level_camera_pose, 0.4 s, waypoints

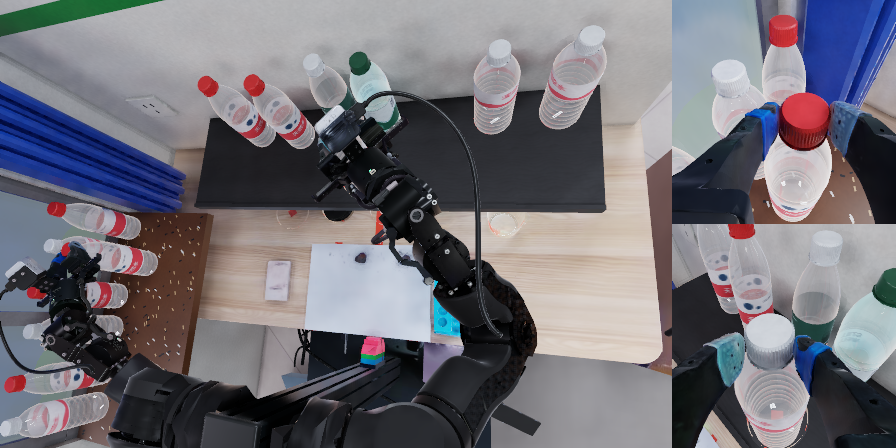R -180 507 272, -58 32 74, 79 1 61, 30. L -775 563 132, -52 27 81, 84 0 54, 31. Camera 897, -32 92 23, 95 33 0
R455627318442532574579501561030 L306641283448527581584500554031

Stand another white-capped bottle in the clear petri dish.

R455623318440527576578500562000 L307641283448527581584500554000
